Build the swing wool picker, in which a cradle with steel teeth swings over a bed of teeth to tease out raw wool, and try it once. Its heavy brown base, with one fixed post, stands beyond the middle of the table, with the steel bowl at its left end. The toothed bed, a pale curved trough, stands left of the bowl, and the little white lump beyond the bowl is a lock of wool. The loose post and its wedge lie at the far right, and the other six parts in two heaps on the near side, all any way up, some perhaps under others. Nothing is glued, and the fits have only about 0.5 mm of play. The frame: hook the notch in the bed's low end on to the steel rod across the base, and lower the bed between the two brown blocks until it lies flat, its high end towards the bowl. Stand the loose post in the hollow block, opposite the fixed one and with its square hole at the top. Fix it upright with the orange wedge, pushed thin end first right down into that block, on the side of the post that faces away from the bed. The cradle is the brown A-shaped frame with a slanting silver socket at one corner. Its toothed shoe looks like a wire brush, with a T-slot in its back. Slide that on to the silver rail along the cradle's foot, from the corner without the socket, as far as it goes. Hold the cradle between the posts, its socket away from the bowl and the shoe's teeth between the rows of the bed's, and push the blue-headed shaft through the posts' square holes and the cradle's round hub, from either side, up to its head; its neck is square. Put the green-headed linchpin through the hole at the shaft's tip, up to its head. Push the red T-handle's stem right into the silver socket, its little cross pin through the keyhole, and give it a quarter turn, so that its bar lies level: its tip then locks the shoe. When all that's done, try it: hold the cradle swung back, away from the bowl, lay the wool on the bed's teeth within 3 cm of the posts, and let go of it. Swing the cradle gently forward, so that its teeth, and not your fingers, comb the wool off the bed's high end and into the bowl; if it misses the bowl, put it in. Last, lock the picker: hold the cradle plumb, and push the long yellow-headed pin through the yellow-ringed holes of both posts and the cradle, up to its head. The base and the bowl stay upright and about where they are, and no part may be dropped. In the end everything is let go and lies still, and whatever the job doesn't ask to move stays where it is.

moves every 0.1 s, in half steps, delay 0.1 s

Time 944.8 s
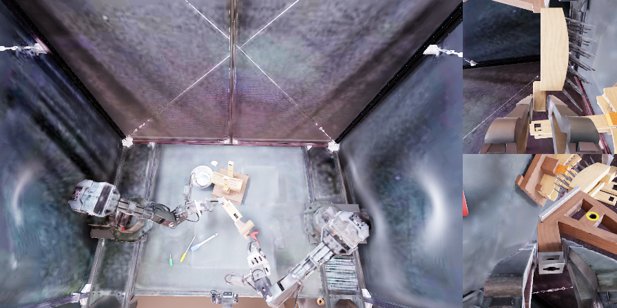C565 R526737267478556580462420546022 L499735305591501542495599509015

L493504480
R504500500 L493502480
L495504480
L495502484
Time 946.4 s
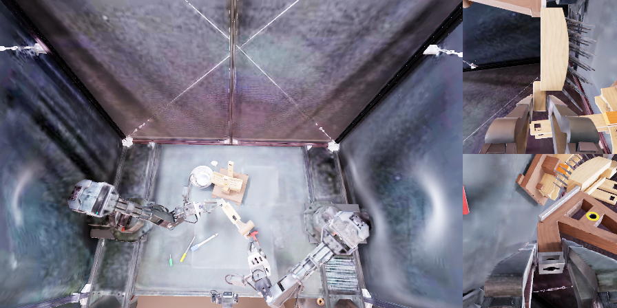C565 R526737267478556580462420546022 L498735303591502541494599510015

L498490496
L498496498
L500496500
hold
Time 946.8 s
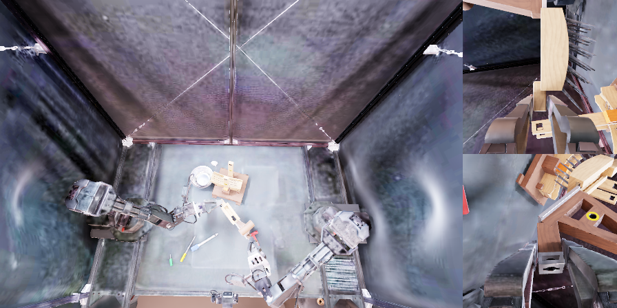C565 R526737267478556580462420546022 L497735303591503540492599511015

hold
L502496500
hold
L502496500
L502496500
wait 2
L502496504498500498490
L502492506
L502492506
L502492506
L502490506
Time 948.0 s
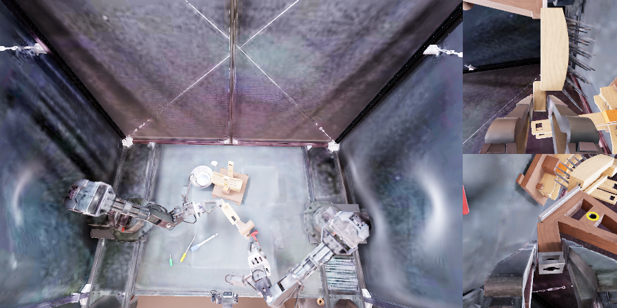C565 R526737267478556580462420546022 L497735303591504540491599510015

L502492506
L504492506
L504492506
L502492506
L502492506
L502492506
L504490508500498494490
L505490512500498494490
L505490510500498494490
L505494510
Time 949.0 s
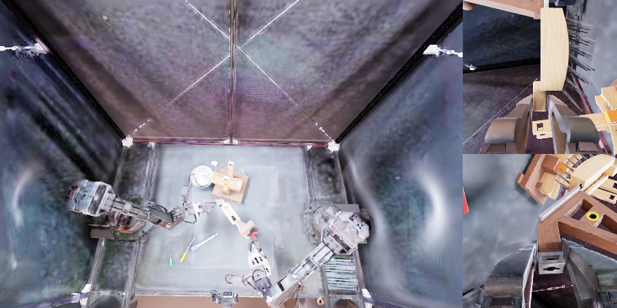C565 R527737267479556580462420546022 L497734303592503540492599510015

L503496510
L503496510
L503496510
L503498510
L503498510
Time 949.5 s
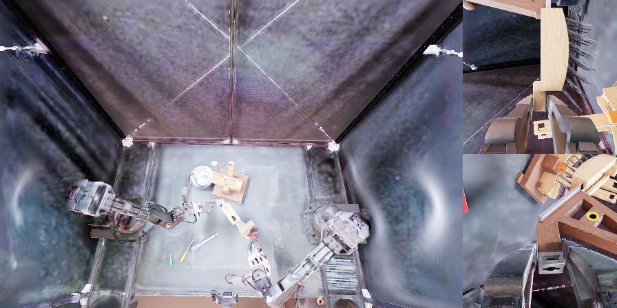C565 R527737267479556580462420546022 L497734303592502540493599510015

L503498510
L503500514
L505502514500498500490
L505500514
L505500512
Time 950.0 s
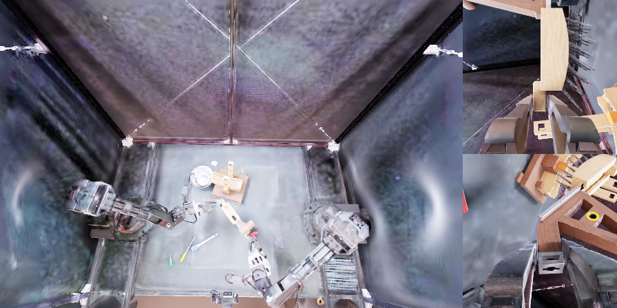C565 R527737267479556580462420546022 L497734303592502540493599510015

L505500510
L503500512
L503500512
L503502512
L503502510
L503502510
L505500514
L505502518
L505502516
R496502498 L503502514
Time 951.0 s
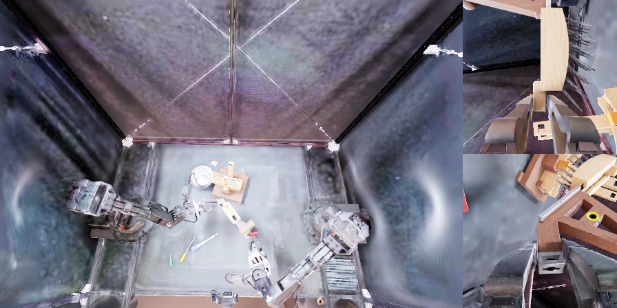C565 R527737267480556580462420547022 L498734304592502539493599510015

R496502496 L503500514
R496500496 L503500514
R496502496 L503500514
R496502496 L503500514
R496500496 L503500514
R496502496 L503500512
R496502496 L503502516500498502490
R496500496 L505504518
R496500496 L505500518
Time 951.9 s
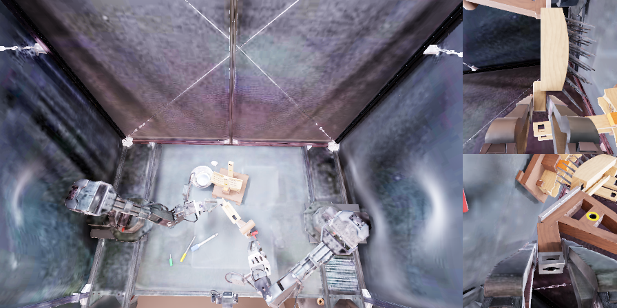C565 R527737267480556580462420547022 L498734304592502538493599510015

R496500498 L503500518
R496500496 L503502516
R496500496 L501500516
R498502494 L499502516
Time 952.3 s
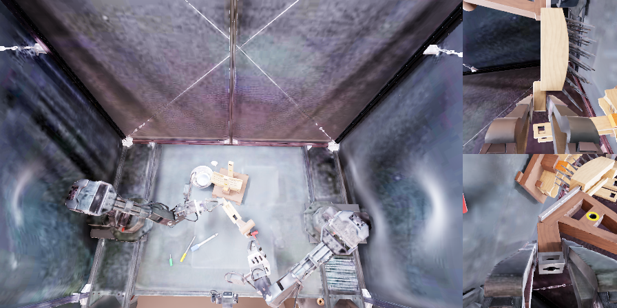C565 R526737268479556580463419546022 L499734304592502538493599511015

R503504490 L497502516
R505502490 L497502514
R505502490 L497504514
R506502492 L499502512
R504502492 L499502510
R504502492 L497502512
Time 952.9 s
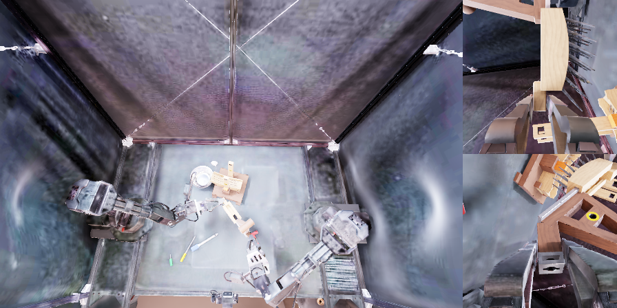C565 R526737268480556580463420547022 L499734304592503538493599511015

R502502492 L498500508
R502500494 L498500508
R502502494 L498500508
R502500494 L498500508
R502502494 L498500506
R502500496
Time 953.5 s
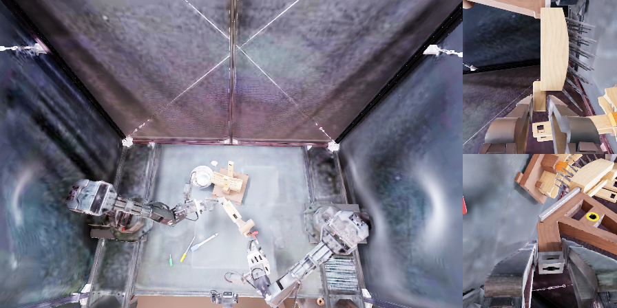C565 R527737266478556580462420546022 L498734308591502541493599510015

R498498508 L501500486
R497498516 L503502478500506502490
R497500514 L503500478500506502490
R497500512 L503500482
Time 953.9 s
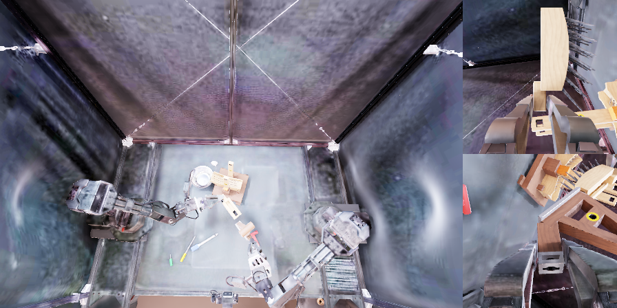C565 R526737266478556579461420546022 L499734307591503541492599510015

R498500508 L502498492
hold
hold
L500496500
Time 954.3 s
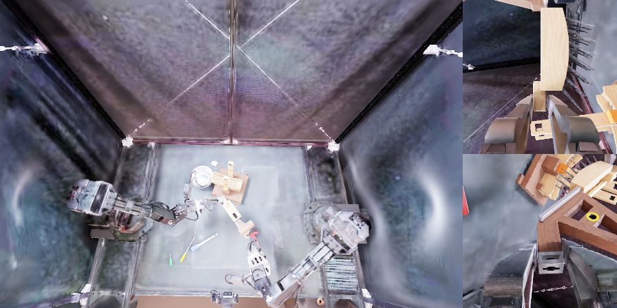C565 R526737267479556580462420546022 L499735306592504540492599510015

L500496500
L496494496
L493492490502500498490
L493496490
L494502494
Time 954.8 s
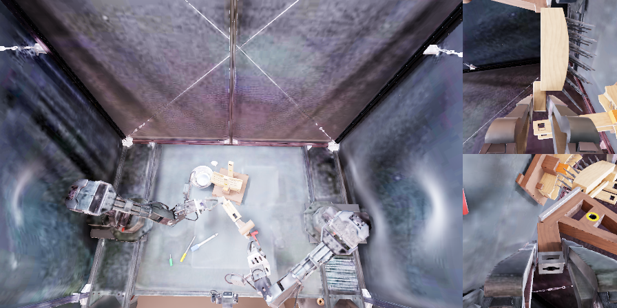C565 R526737267479556580462420546022 L498733305592502540493599511015

L494504500
L494504502
L494506500
L494508500
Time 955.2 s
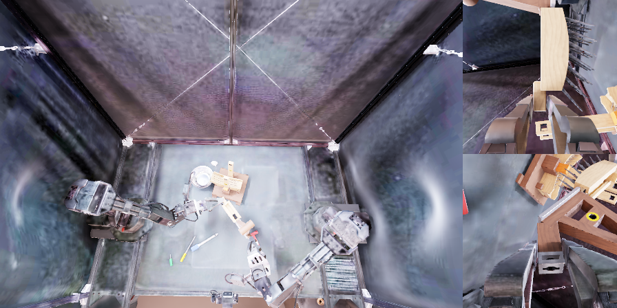C565 R526737267479556580462420546022 L498733305592502540493599511015

L496506500
hold
hold
hold
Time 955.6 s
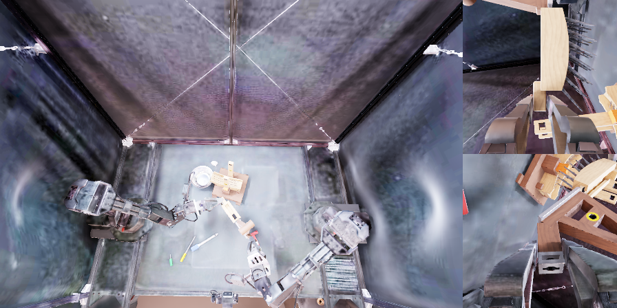C565 R526737267479556580462420546022 L498734305592502540493599511015

hold
L504502496
L506506494
L513506485
L521508479
L523508477
L521504477
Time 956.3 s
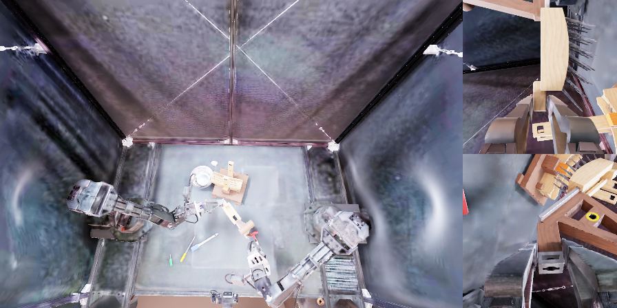C565 R526737267479556580462420546022 L499735302592502540493599511015

L519504479
L519504481
L519504481
L519504481
